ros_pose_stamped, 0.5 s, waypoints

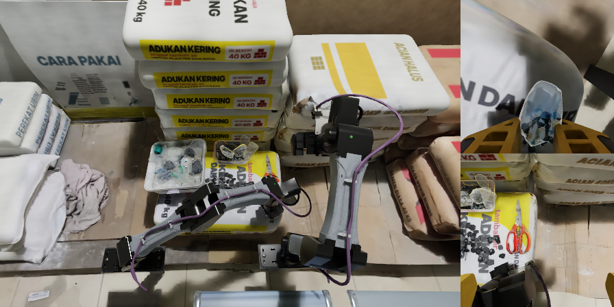R 273 -316 381, 47 -1 -88, 0 -100 2, 93. L 177 -234 29, 0 -16 -99, -91 -40 7, 18. Camera -113 -43 1036, 48 -3 -88, -2 -100 2
right_pose: {position: {x: 0.2725, y: -0.3156, z: 0.3813}, orientation: {x: 0.970, y: 0.003, z: 0.243, w: 0.009}}
right_gripper: {position: 0.0930}
left_pose: {position: {x: 0.1770, y: -0.2340, z: 0.0286}, orientation: {x: 0.837, y: -0.542, z: 0.042, w: 0.068}}
left_gripper: {position: 0.0181}

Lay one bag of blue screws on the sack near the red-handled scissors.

right_pose: {position: {x: 0.2725, y: -0.3154, z: 0.3815}, orientation: {x: 0.970, y: 0.004, z: 0.243, w: 0.008}}
left_pose: {position: {x: 0.1804, y: -0.2237, z: 0.0000}, orientation: {x: 0.838, y: -0.544, z: 0.034, w: 0.042}}
left_gripper: {position: 0.0145}
